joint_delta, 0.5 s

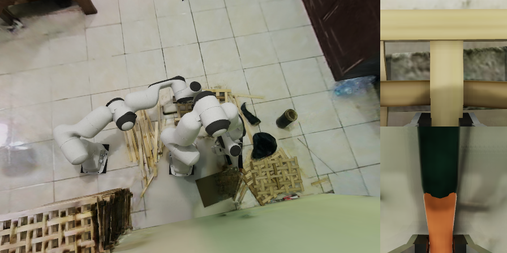R joints -42 20 -29 -158 84 152 56, 71 -600 18, 29 9 -95, -29 96 0, 21. L joints -52 74 -20 -47 25 118 -27, 388 -387 45, 5 0 -100, 3 -100 0, 21. Camera -204 -366 1538, 26 0 -97, 2 -100 0

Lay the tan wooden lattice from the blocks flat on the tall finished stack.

R500500500500500500500479 L540358485367487485495479
